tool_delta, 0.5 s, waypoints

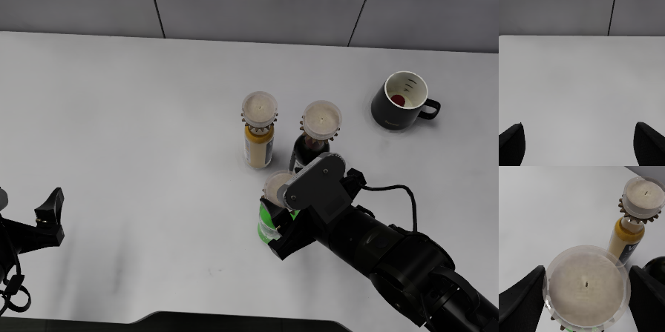R 49 594 180, -51 64 58, 75 0 66, 56. L -303 605 175, 3 57 82, 100 0 -4, 78. Camera 865, 0 94 34, 100 0 0

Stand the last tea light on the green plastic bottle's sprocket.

R500500500500500500522 L500500500500500500501
